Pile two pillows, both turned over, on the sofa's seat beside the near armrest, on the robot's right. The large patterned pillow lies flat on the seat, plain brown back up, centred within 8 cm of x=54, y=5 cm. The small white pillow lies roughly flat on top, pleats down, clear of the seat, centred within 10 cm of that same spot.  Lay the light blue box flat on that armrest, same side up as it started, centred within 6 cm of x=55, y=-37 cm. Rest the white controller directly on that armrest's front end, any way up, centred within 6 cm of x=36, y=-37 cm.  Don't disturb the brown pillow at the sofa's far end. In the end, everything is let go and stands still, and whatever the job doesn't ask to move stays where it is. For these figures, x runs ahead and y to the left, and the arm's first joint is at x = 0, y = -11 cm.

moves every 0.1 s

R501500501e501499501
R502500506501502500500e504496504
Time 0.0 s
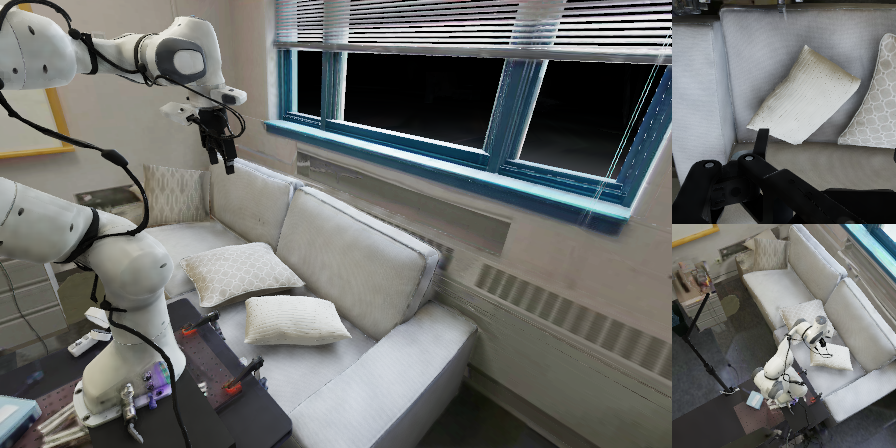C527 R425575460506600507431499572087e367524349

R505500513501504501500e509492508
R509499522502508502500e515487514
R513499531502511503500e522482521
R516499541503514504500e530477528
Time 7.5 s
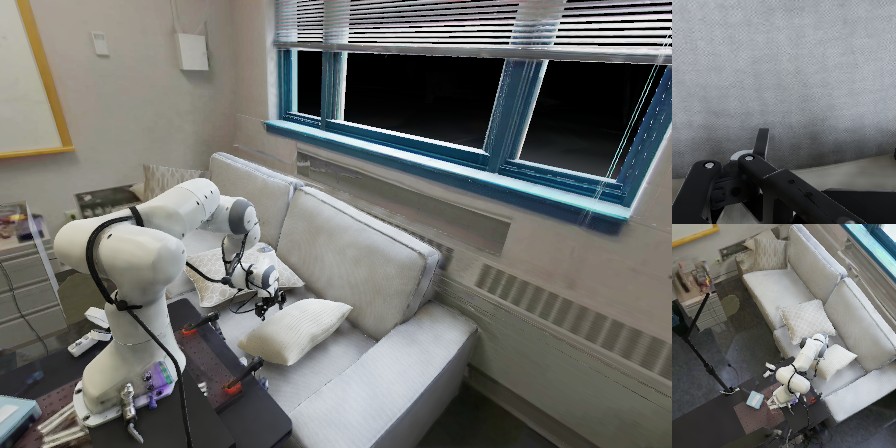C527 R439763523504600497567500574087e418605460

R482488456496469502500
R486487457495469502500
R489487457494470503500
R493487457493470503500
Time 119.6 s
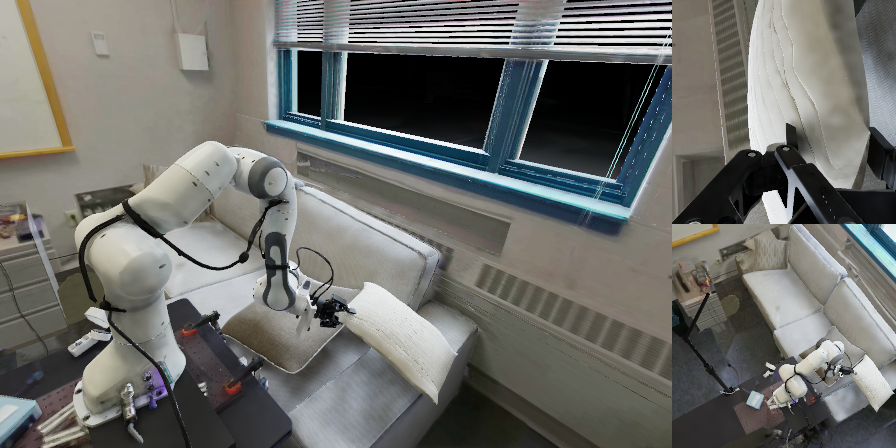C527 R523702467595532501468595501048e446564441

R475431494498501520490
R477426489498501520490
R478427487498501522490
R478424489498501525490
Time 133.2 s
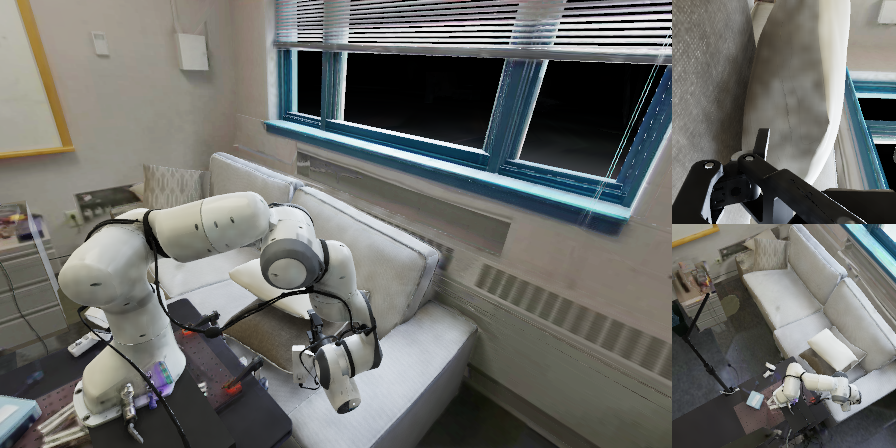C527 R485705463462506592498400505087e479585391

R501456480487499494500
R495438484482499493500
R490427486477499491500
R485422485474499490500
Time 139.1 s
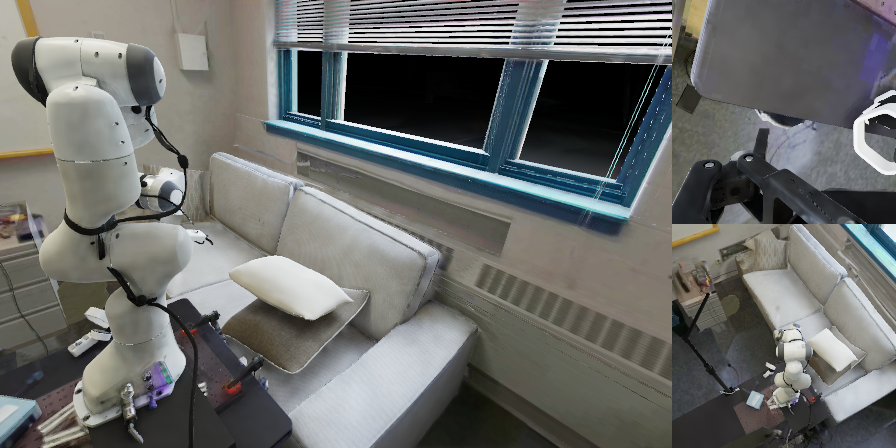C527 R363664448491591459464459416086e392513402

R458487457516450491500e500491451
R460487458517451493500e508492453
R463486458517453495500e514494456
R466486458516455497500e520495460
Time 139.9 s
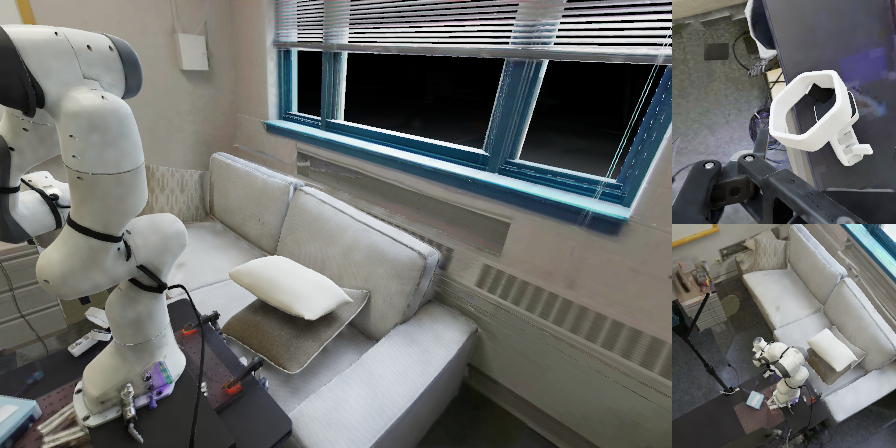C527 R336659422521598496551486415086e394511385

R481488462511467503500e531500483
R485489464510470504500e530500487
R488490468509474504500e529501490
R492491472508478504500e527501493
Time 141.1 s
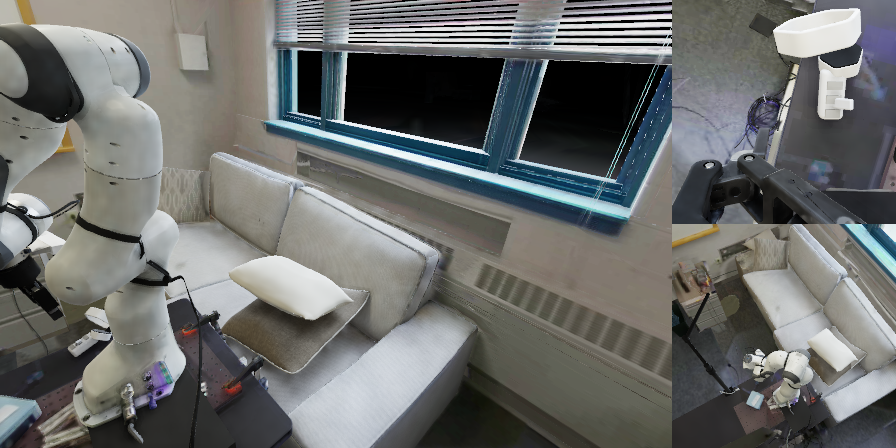C527 R326656405512598517585498448086e402510381

R505497501
R504497500
R502498500
hold
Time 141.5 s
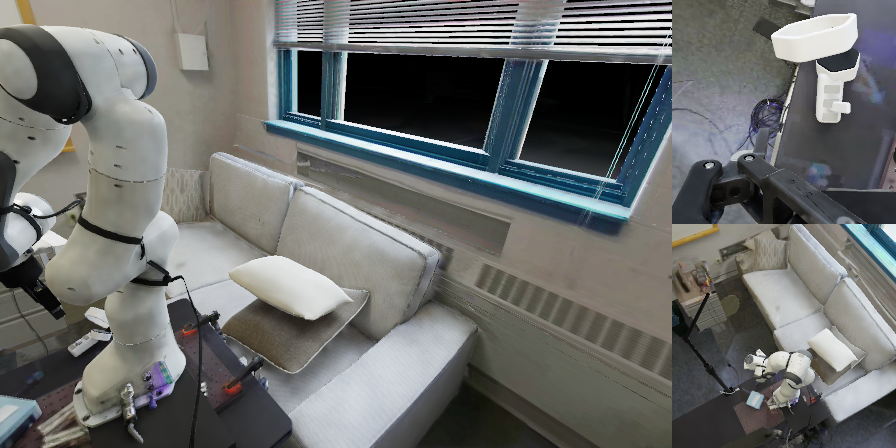C527 R327655405510598518585500448086e405511380

hold
hold
hold
hold
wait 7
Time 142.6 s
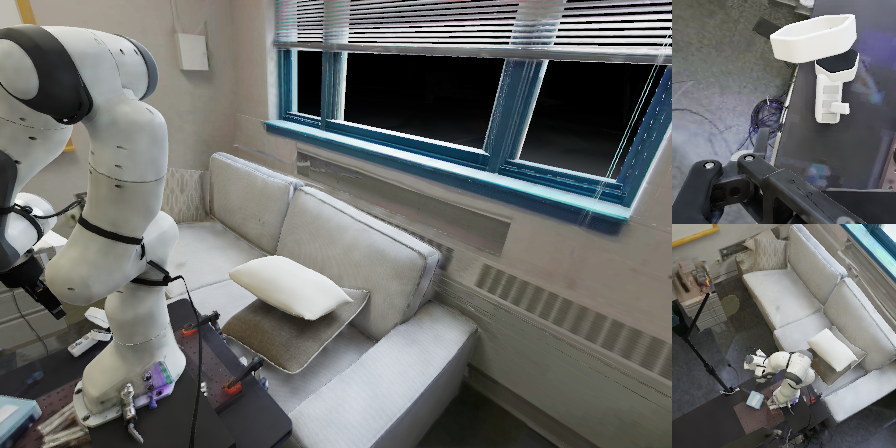C527 R328655405511598518585500448086e406511380

hold
R498500500
R498500500
hold
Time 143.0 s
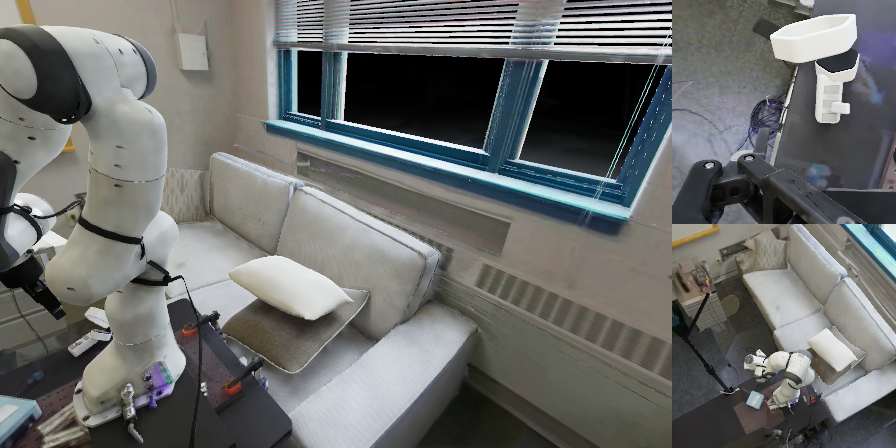C527 R328655405511598518585500448086e405511380

hold
hold
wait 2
R506513500500499500491
R513527500500498500491
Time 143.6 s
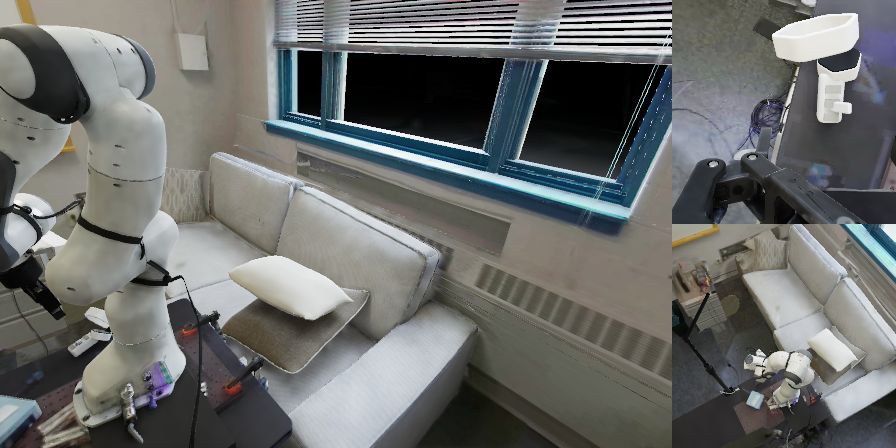C527 R327656405510598518586501448080e403511381

R519538500500498500493
R523547502
R522547503499499499500
R516537502
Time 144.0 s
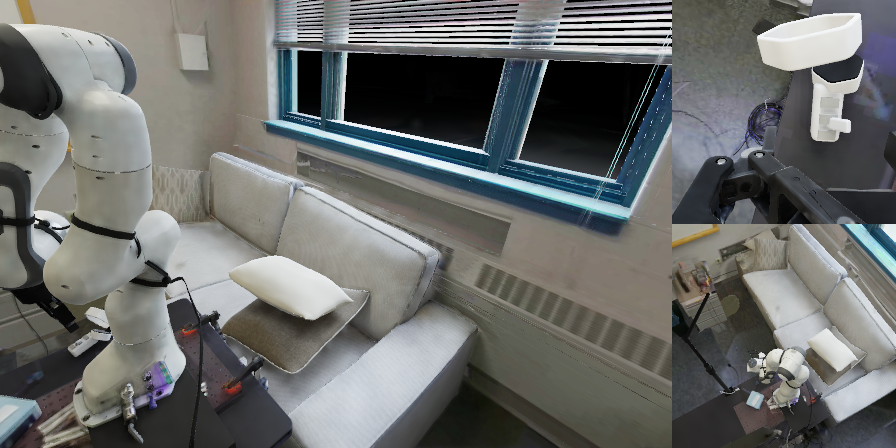C527 R332668406510598519587501450077e393511384

R511533502
R506528502
R503525503
R501518503
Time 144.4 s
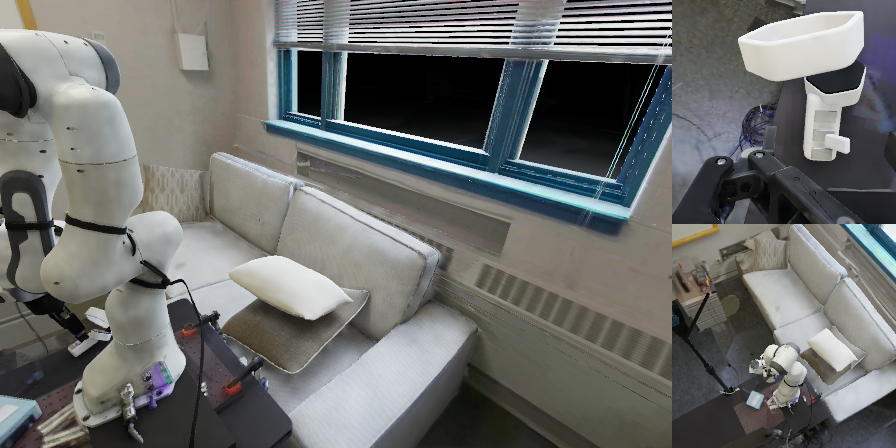C527 R335676406510598519587500451077e382512389

R500516502
R499513503
R499512503
R500512504
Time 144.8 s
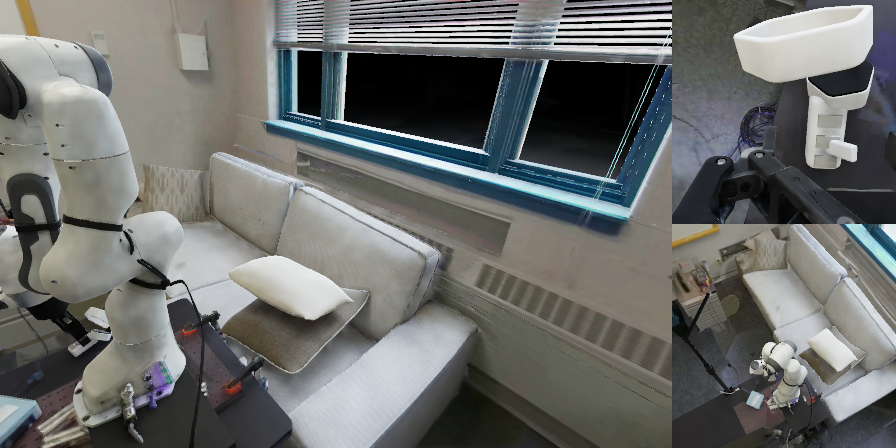C527 R335680407511598519587500451077e376514392

R501512504
R501512503
R501511503
R500508502
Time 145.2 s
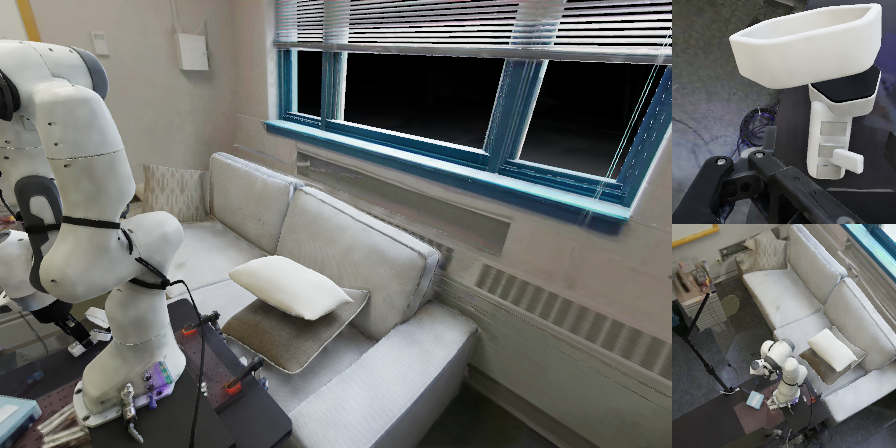C527 R335683407511598519587500451077e372516395

R500504502
R499502501
hold
hold
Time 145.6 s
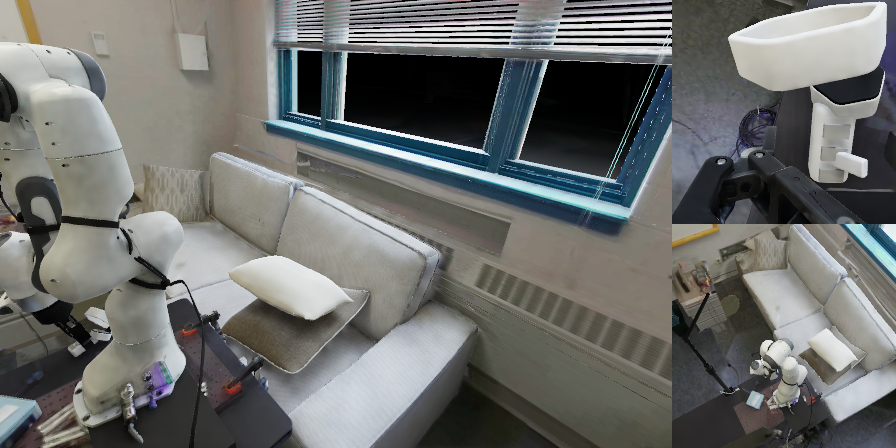C527 R335684408511598519587500451077e370517396

hold
hold
hold
hold
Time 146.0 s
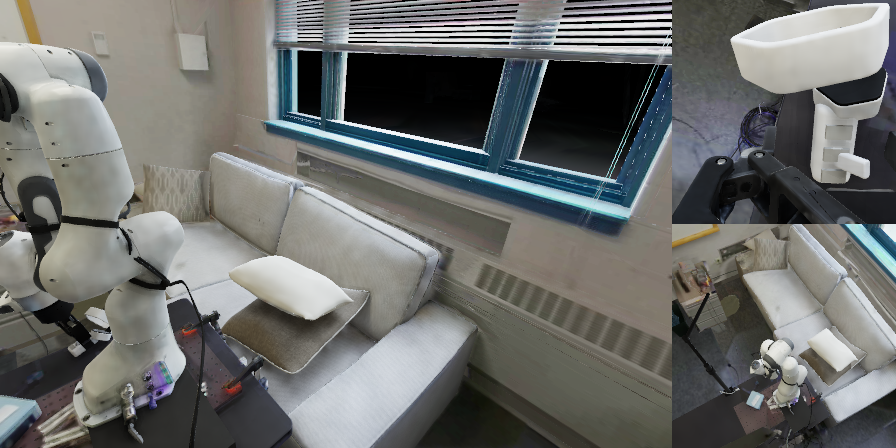C527 R335684408510598518587500450077e370517396

hold
hold
hold
R501500499500499500460
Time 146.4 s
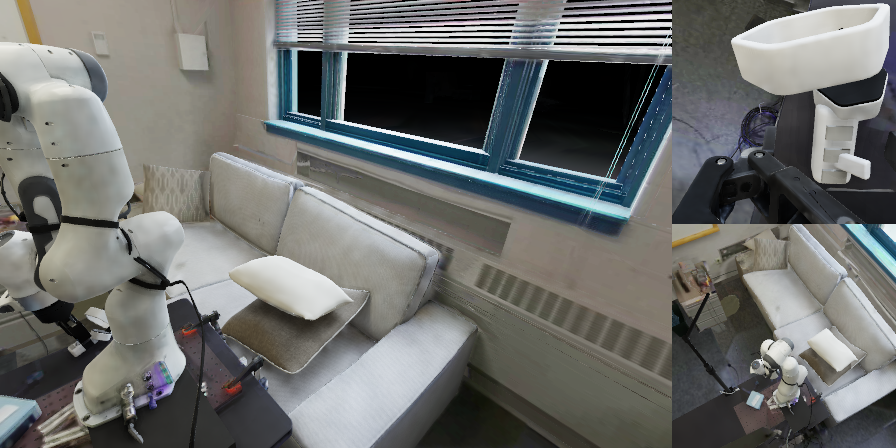C527 R335684408510598518587500450075e370517396

R501500499500499500460
R501500499500500500460
R501500499500500500460
R501500499500500500460
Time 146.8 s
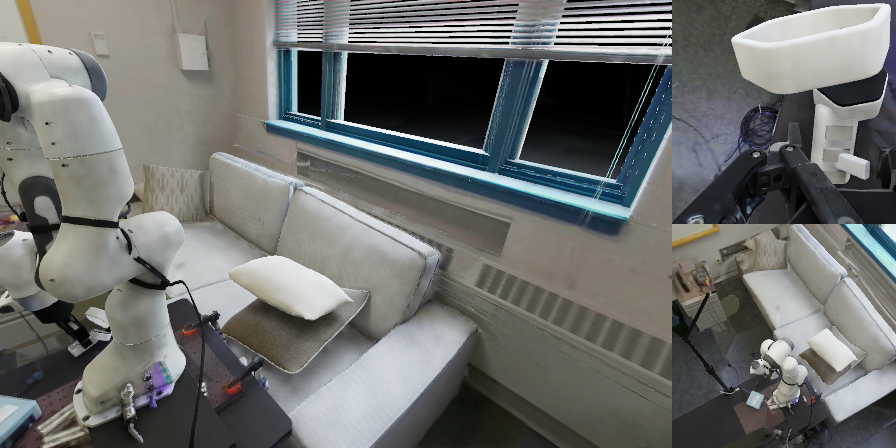C527 R335684408510598518587500451039e370517396

R501499499500500500460
R501499499500500500465
R500499500500500500470
R500499500500500500470
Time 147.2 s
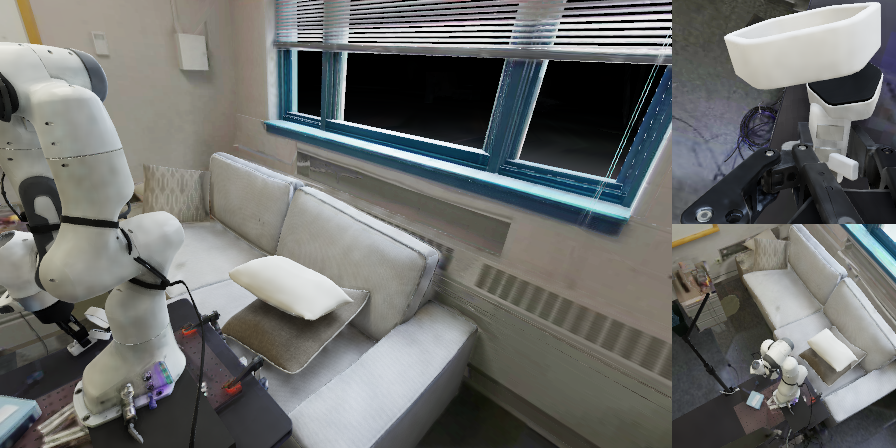C527 R335684408510598518587500451030e371516396

R500499500500500500470
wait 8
R498485501
R496471502
R492454509
R491441518
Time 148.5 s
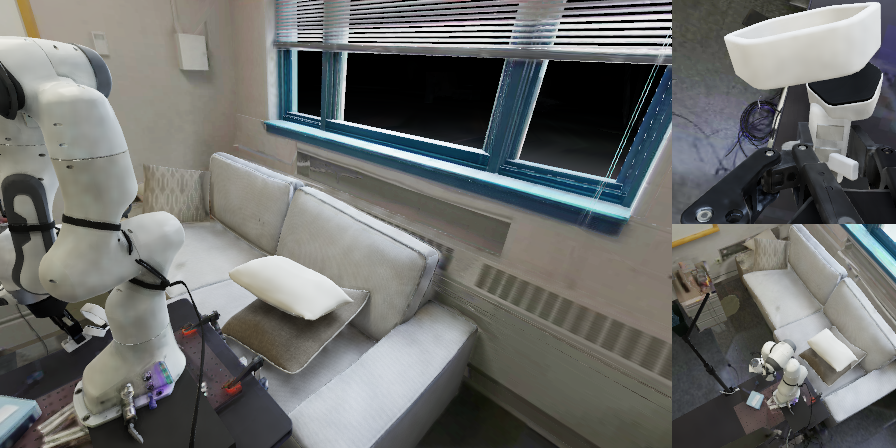C527 R333678408511598515586498449029e377514392

R490432526503498500490
R489428528503498500490
R493436531502502500490
R497446535501506500490
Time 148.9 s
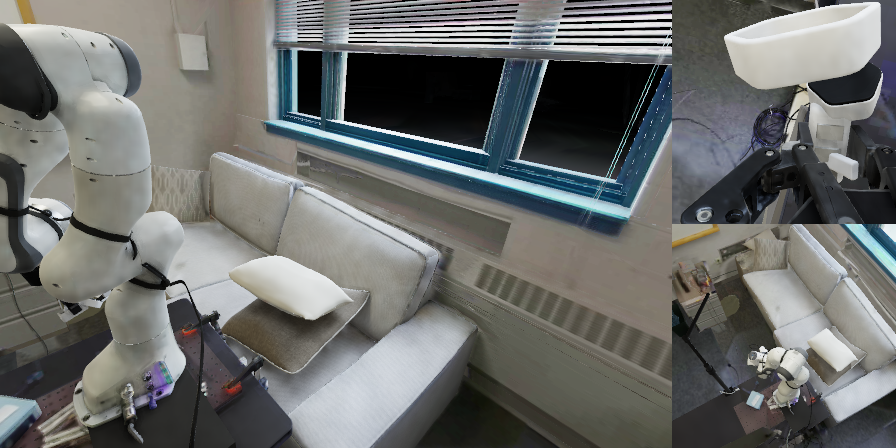C527 R329660417510598518585501447029e397510382

R505464539499511499490
R512479543498515499490
R513489538498514498490
R516494540498516498490
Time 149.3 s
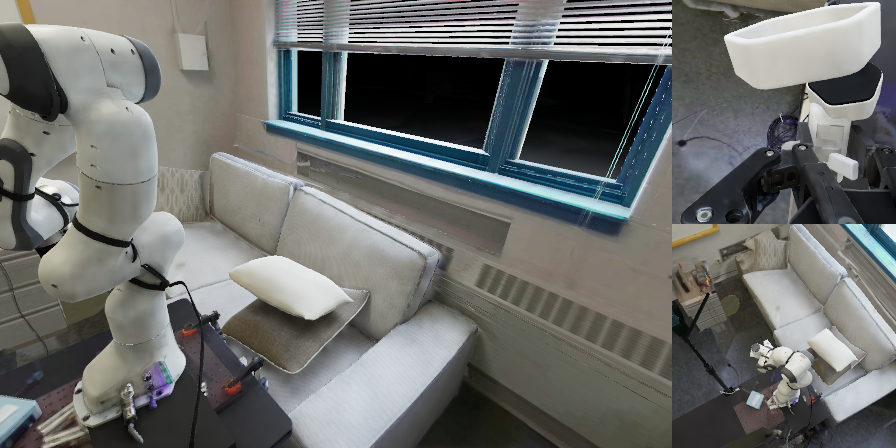C527 R333653428511598516576502435029e404511381

R517495541499517498490
R515496539499516497490
R518497541499517497490
R520497543499518497490
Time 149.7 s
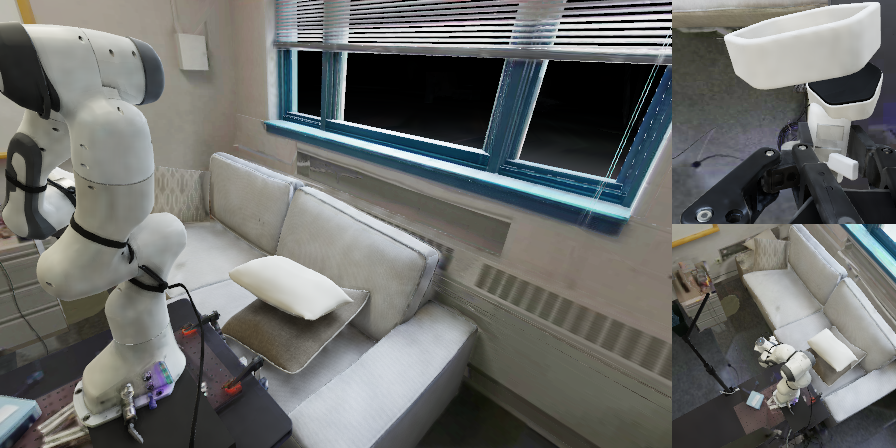C527 R338652438513598513565502424029e404511382

R520498541499517497490
R524498542499518497490
R526499542499519497490
R527499541499518497490
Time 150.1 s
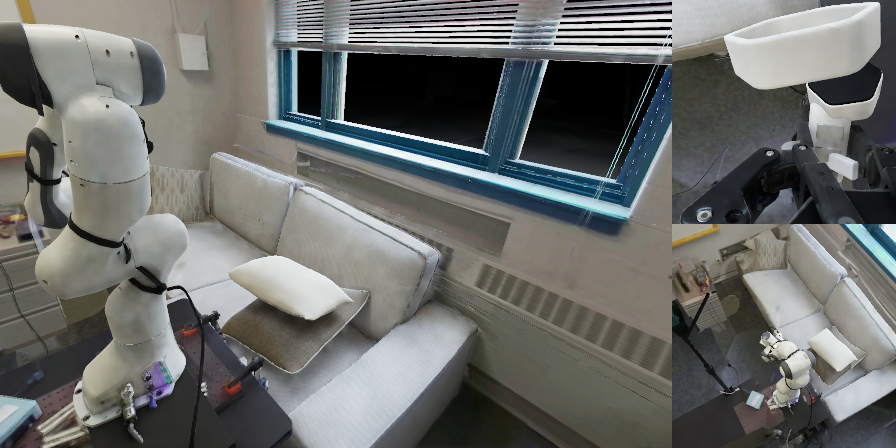C527 R346652449514599510551501414029e403511384

R530499541499518496490
R532500539499518496490
R531500537499518496490
R523500529500513496490
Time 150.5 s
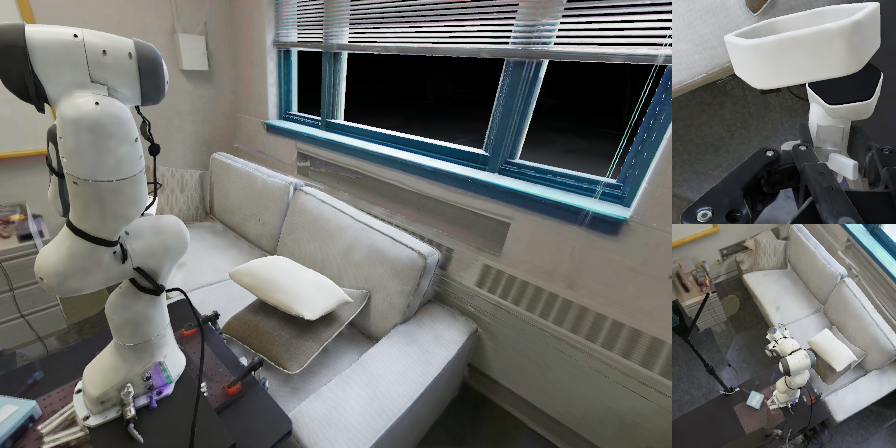C527 R354652458515599506535501406029e402511386

R521500525500512496490
R519500522500510496490
R519500521499509496490
R518499520499508496490
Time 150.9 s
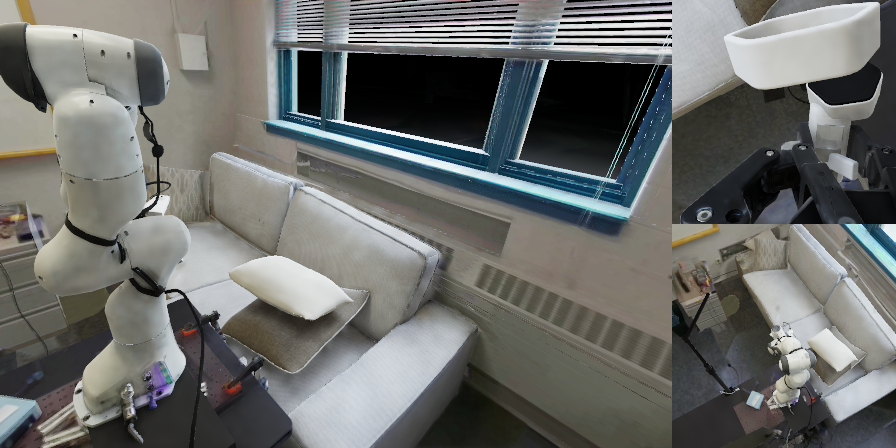C527 R359652463515599505527501404029e402511387

R516499519499507496490
R514499517499507496490
R512500515499506496490
R512500514499506496490
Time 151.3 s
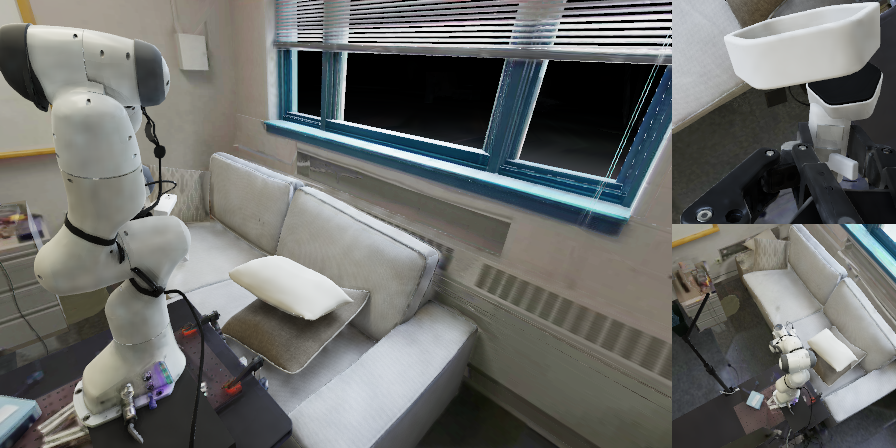C527 R362652465516599504522501402029e402511388

R511500514499505496490
R511499513499505496490
R509499512499504496490
R507499510499503496490
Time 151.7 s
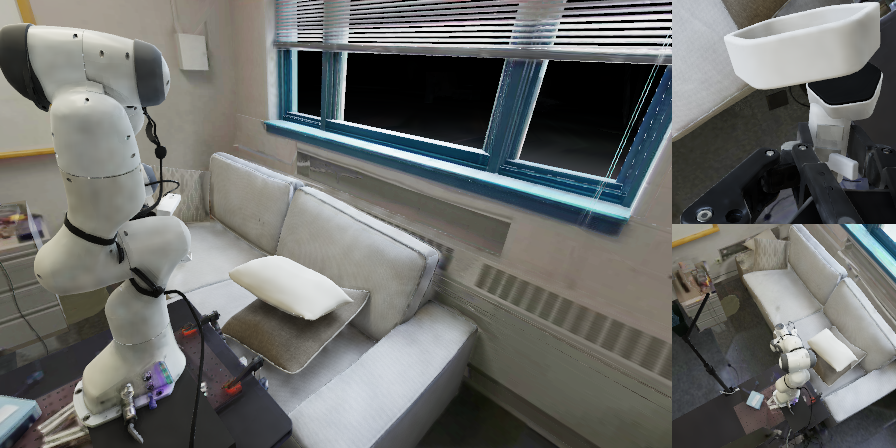C527 R364652467516599503519500402029e402511389

R505499509499502496490
R505499508499502496490
R504499508499502496490
R503500508500502497490
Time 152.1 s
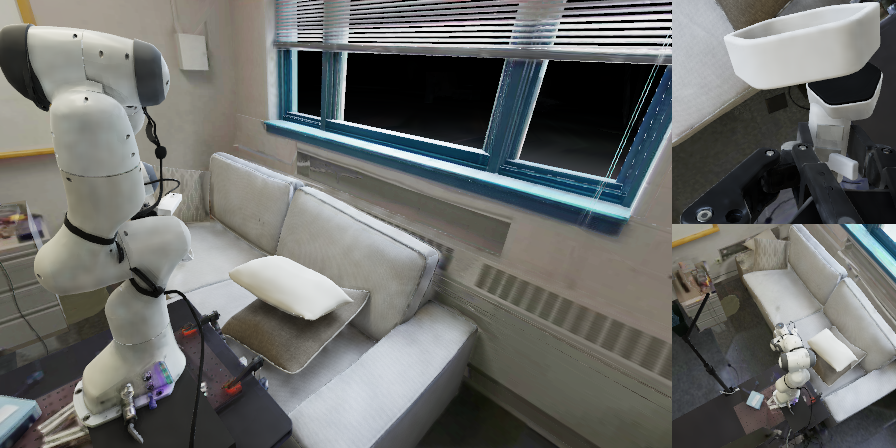C527 R365652468517598503517500402029e401511390

R502500506
R500501503
hold
hold
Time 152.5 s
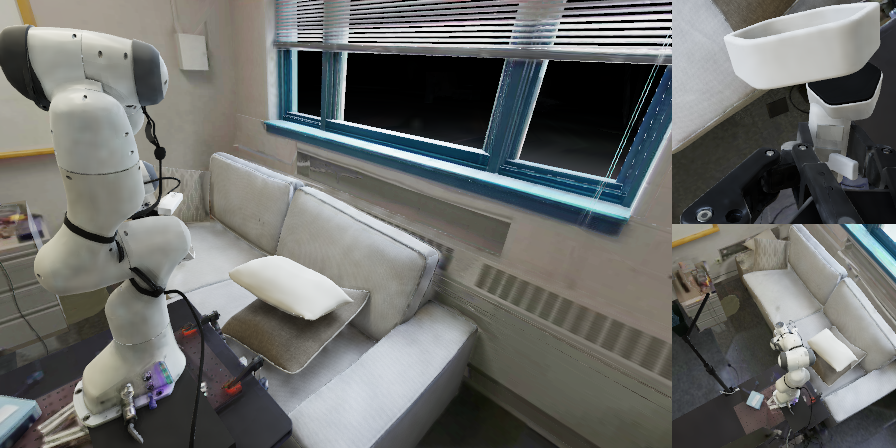C527 R365652469519598502516499401029e400511391

hold
hold
hold
hold
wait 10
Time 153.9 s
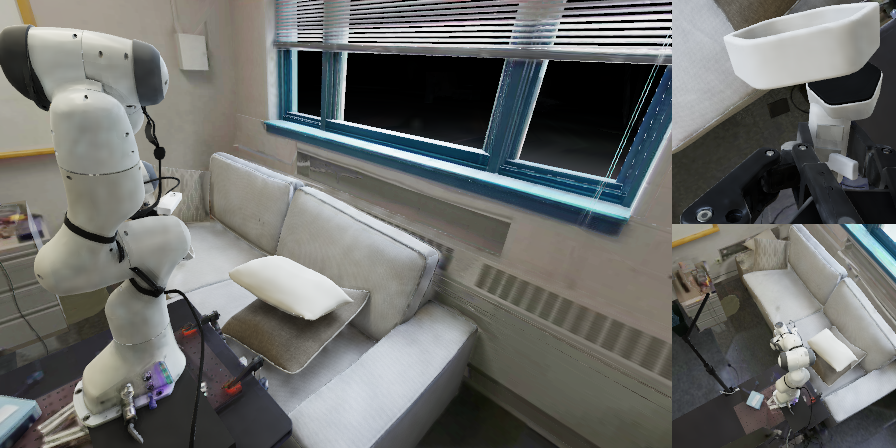C527 R365652469519598503517500401029e400511391

R501500498
R501500498
hold
hold
hold
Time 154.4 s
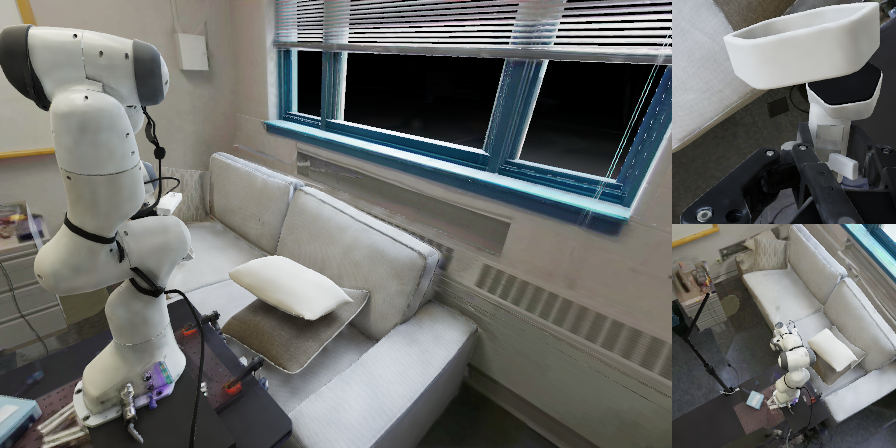C527 R365652469519598503517500401029e400511391

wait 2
R503501502e499500502
R508502505500502500490e498500503
R517503511500506499490e496501506
R528505517500510499490e494501509
R540508523500514499490e492502514
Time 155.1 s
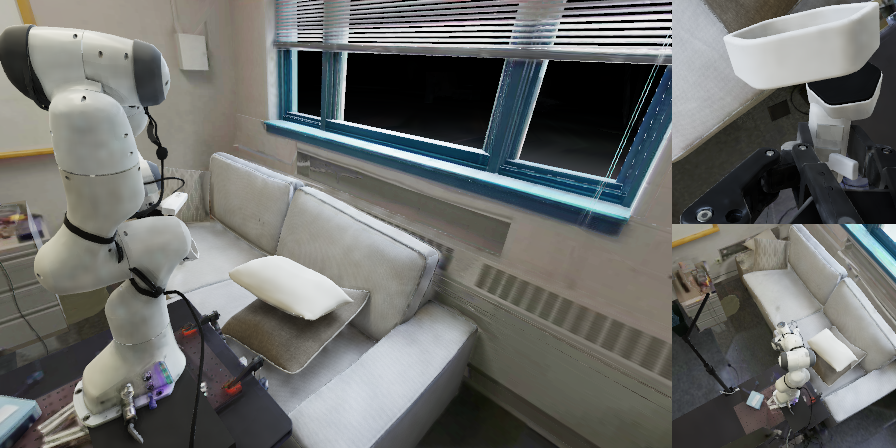C527 R370652470519598502511500401029e401511391

R551511529501518498490e489503520
R561514533501522498490e487504527
R570518535501525497490e487505533
R578521534501527497490e489507539
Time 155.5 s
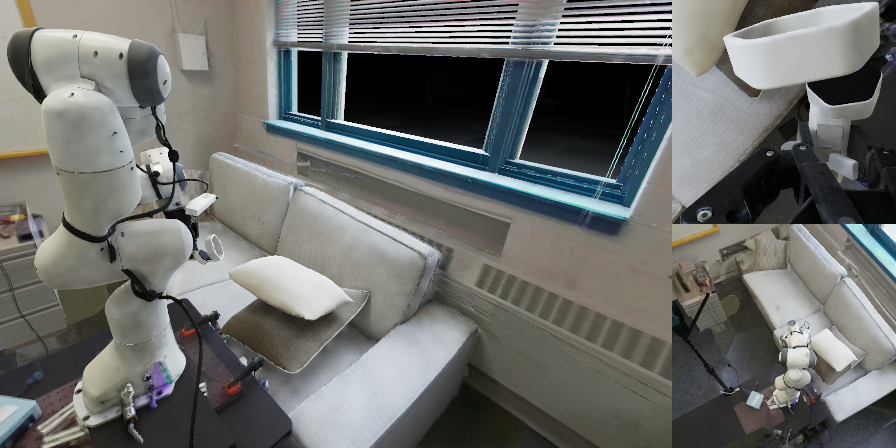C527 R390654477521598497489499401029e401511394

R585525530501529497490e493509544
R594528524501531497490e499511548
R602531516501532497490e506513549
R608534507501534498490e515516550
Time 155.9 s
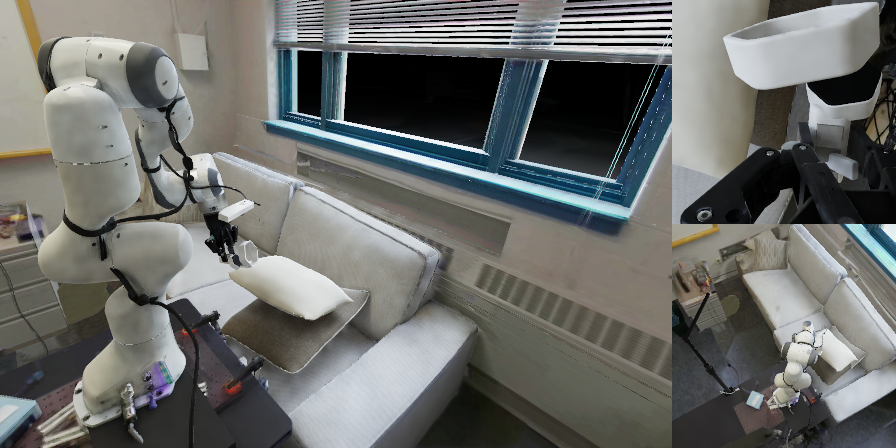C527 R419659480521597491459500409029e402513402

R610536497501535498490e525518549
R609539486501536499490e534520546
R607541476501536500490e542523542
R604544466501536500490e549525537
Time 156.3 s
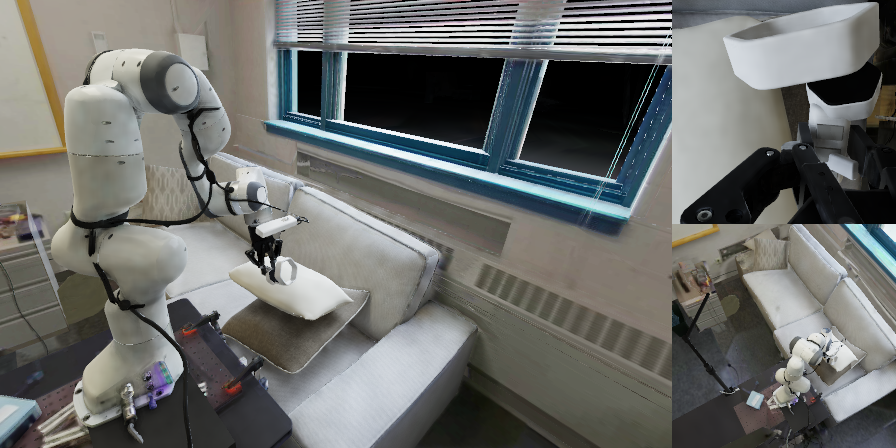C527 R454666472518597483428502430029e411517411

R599545457501536500490e555527530
R592547449501535501490e560529522
R584547443502535501490e563530514
R576547439502534502490e564531506
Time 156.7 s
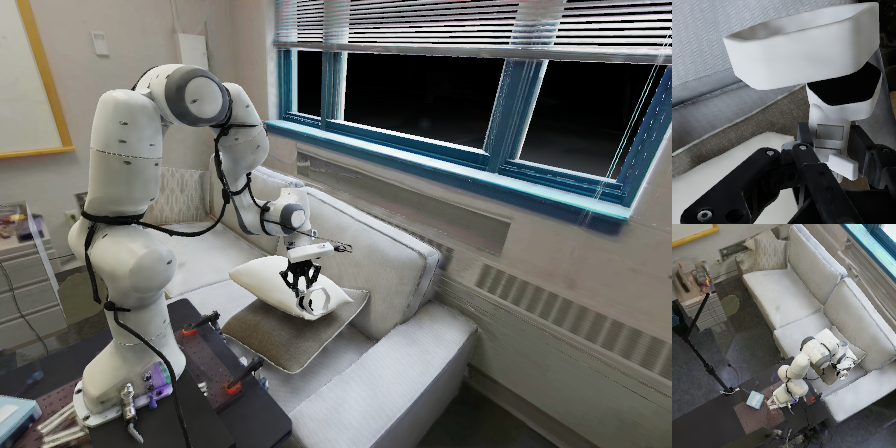C527 R483676453512597477408502460029e426522414

R568547437503532502490e563531498
R558546437503531502490e561531492
R549545439504529501490e557530487
R540543443504527501490e552529483
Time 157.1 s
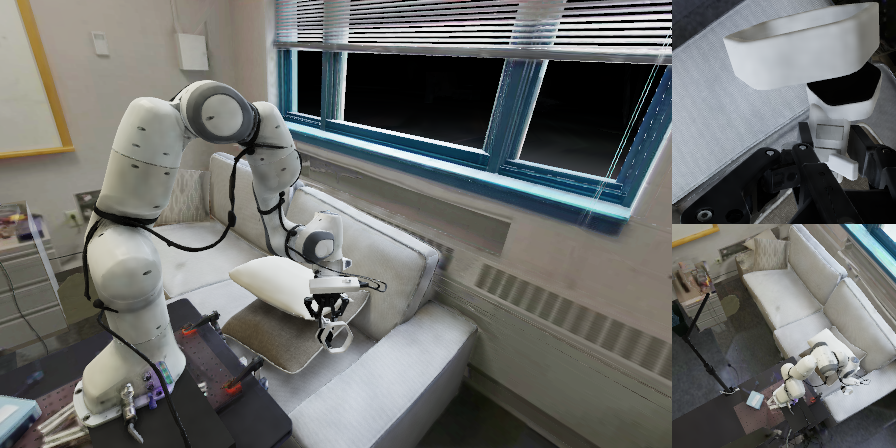C527 R502685429504597475401501490029e440528410

R531540450504524501490e546528481
R525536458504521501490e540526481
R519532467504518501490e534523482
R514528478504514501490e528520486
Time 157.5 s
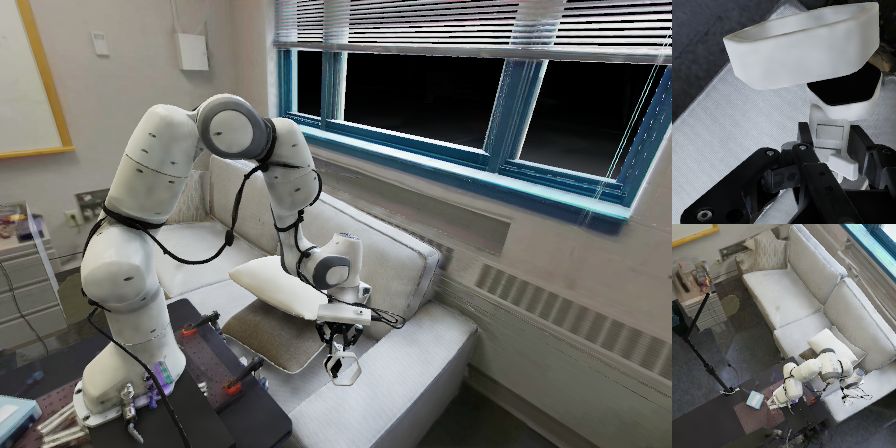C527 R510691411498597476400501510029e450533404

R509523490504510500490e521517491
R505519502504506500490e516514496
R502516509504504500490
R501515512503503500490
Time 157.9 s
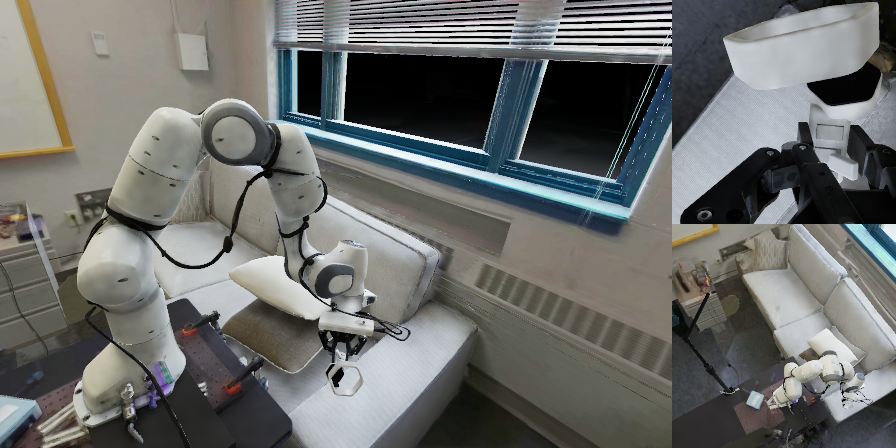C527 R511693408497597477401501515029e452534402

R501514511503503500490
R501514509503502500490
R501514508503502501490
R501513507503502501490
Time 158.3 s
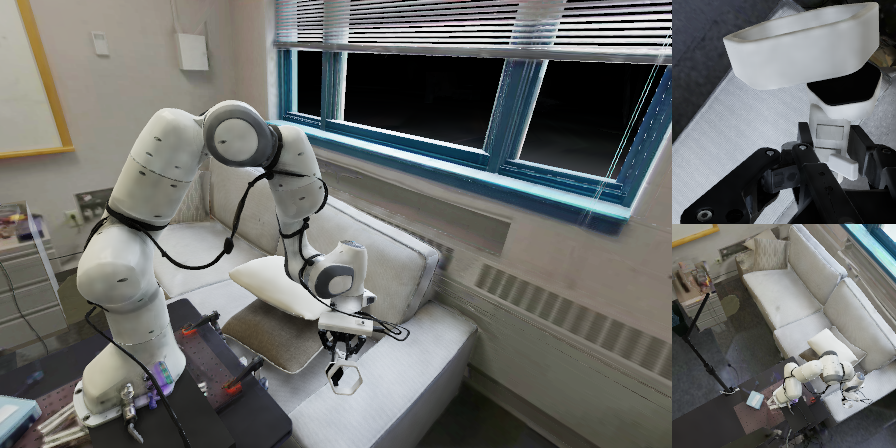C527 R511695409497597478401500516029e453535402

R501510504
R501506502
hold
hold
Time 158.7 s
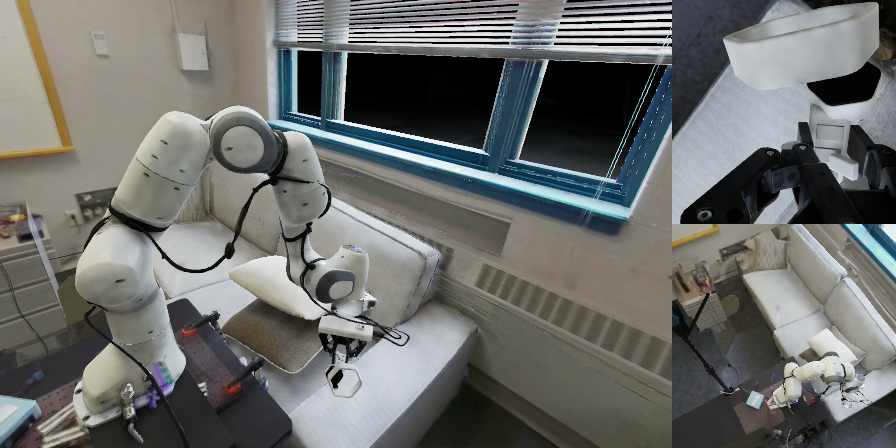C527 R511698410496598479402500518029e455537402

R500497500
R499496500
R499497499
R499497499
R499497499
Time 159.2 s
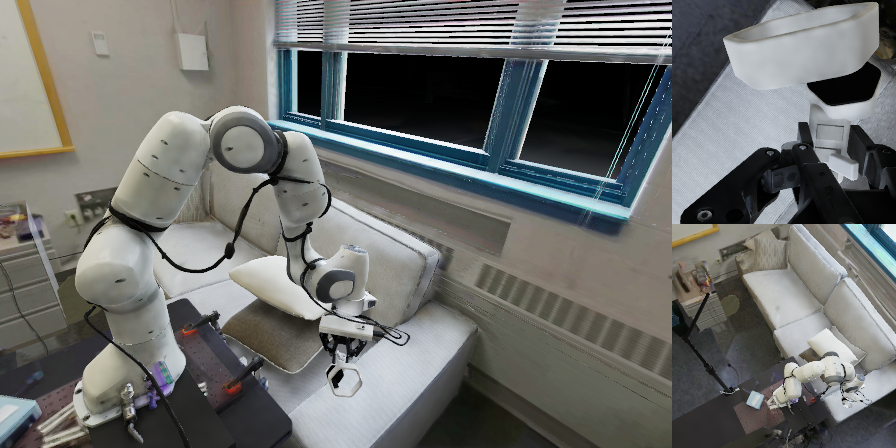C527 R512698410496598480401500517029e455537402

R499497499
R499497499
R499497499
R498497499
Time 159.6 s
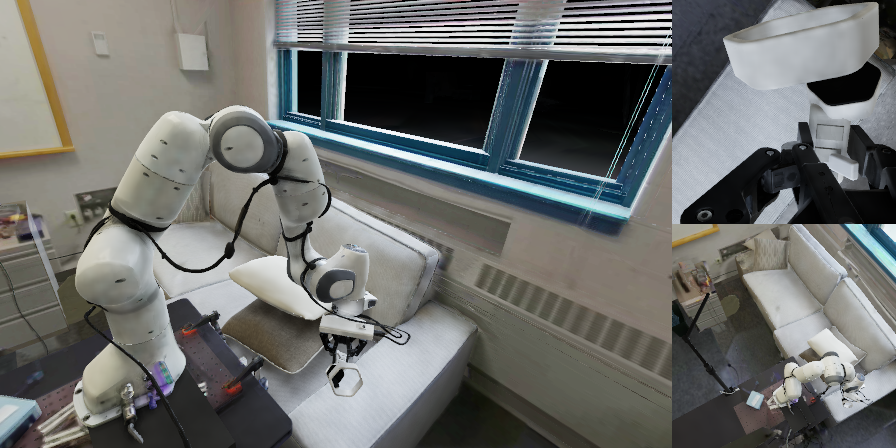C527 R512697411496598480401500517029e455537402

R498498499
R497499498
R496499498
R496500498
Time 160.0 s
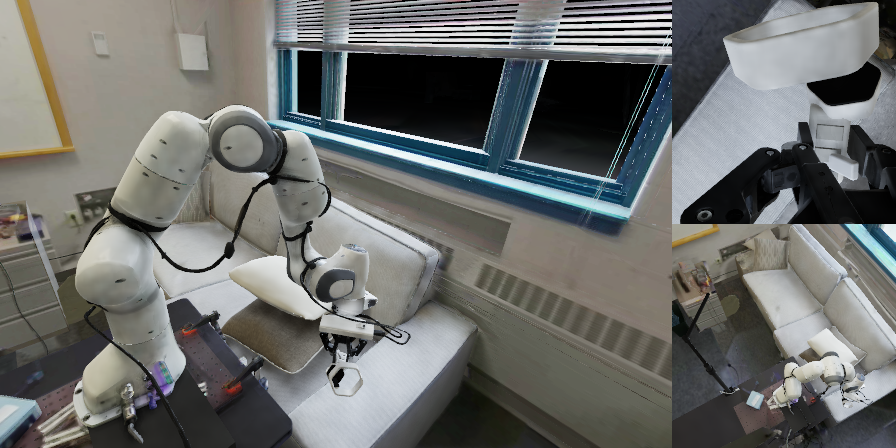C527 R512697410496598480401500517029e455537402

R497499499
R499499499
R498514499
R496529498
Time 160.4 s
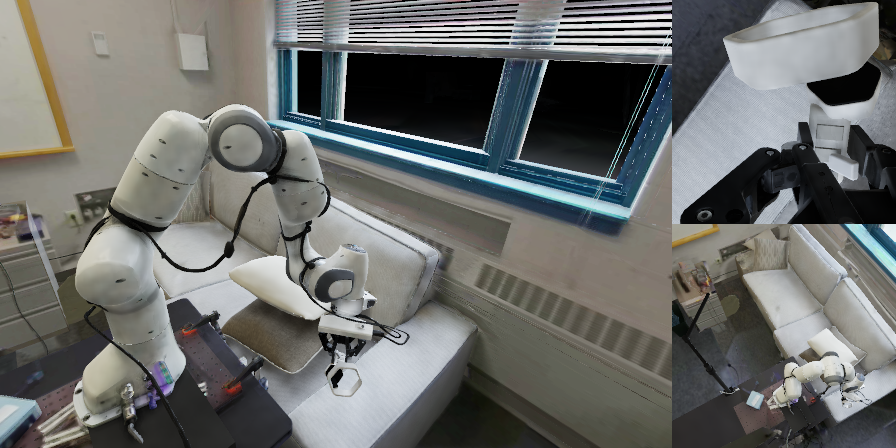C527 R511697410496598480401499517029e455537402

R496541498
R497553499
R499560499
R503560499
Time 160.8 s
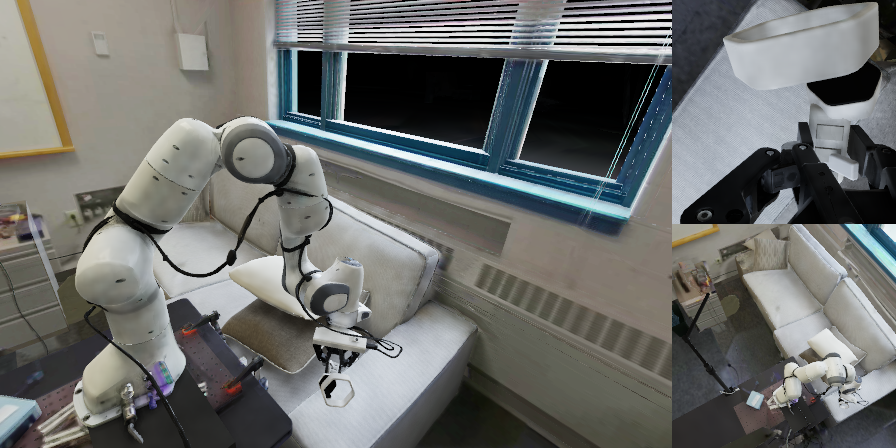C527 R507708409494598481401497516029e460544404

R505561500499500497490
R506561501498500497490
R506559502498500496490
R506560502498500496490
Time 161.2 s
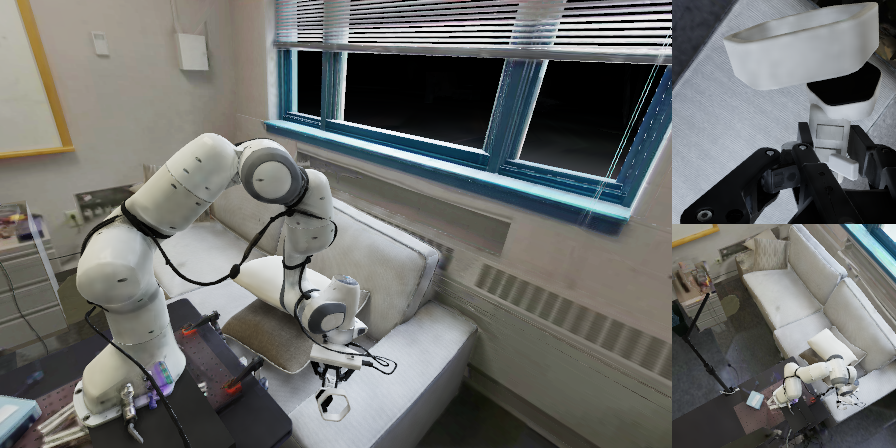C527 R505722408493598481401497516029e466555407

R506559501498500496490
R506553501498500497490
R507548500498500497490
R508542501499500497490
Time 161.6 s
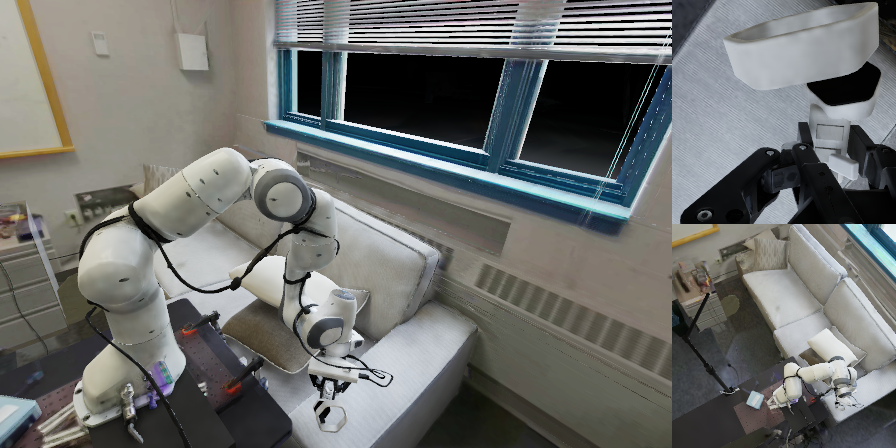C527 R504734408493598480401496516029e470565410

R509537501499500496490
R508532501499500496490
R507528501499501496490
R506525501498501497490
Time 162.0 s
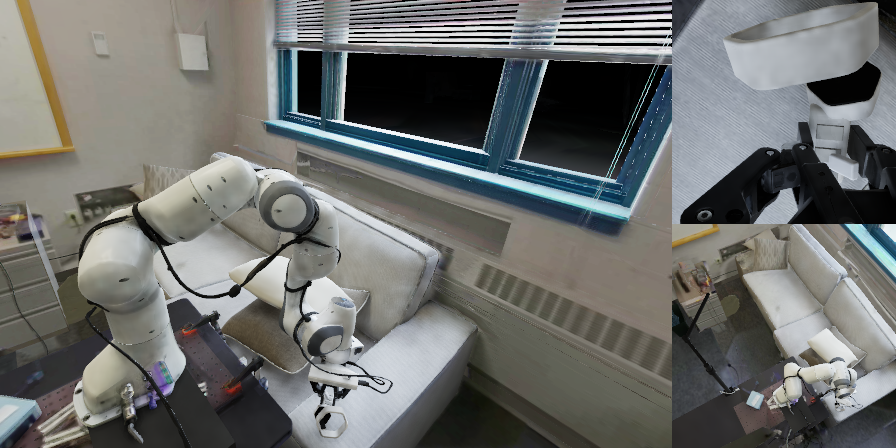C527 R504739408494598481401497516029e472571411

R506524501498500497490
R506523501498500497490
R505523501499500497490
R505522501499500497490
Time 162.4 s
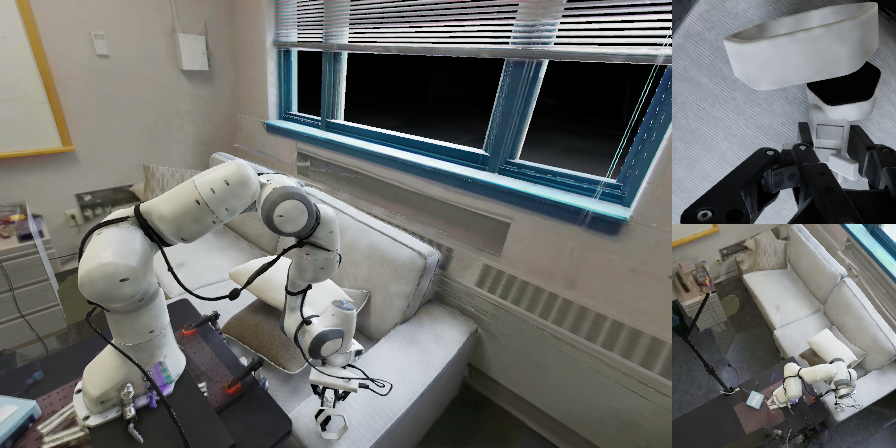C527 R505742408494598481401497516029e472574411

R504520501499500497490
R504517500499501497490
R504515500499501497490
R504513501499501497490
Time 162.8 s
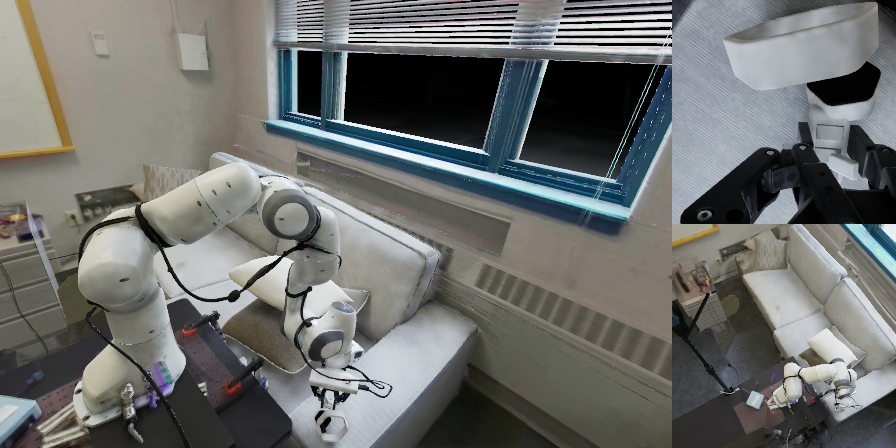C527 R505744408494598480401497516029e472575411

R504513501499500497490
R504513501499500497490
R503512500
R502509500
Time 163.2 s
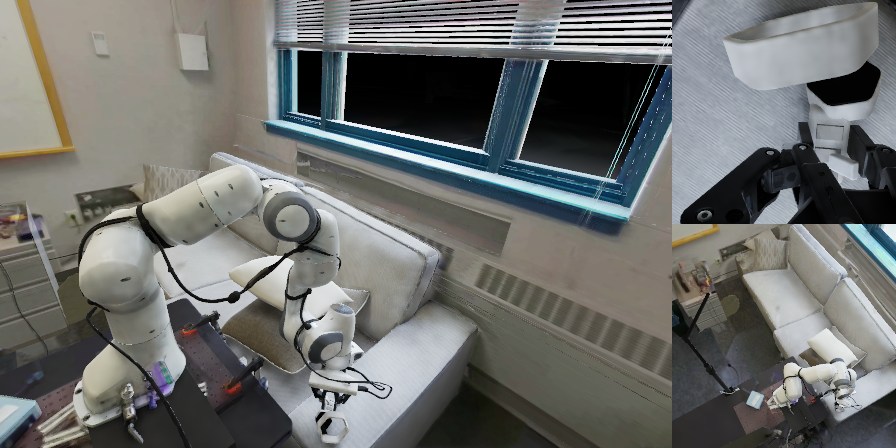C527 R506746409495598480401499517029e472577412

R501505500
hold
hold
hold
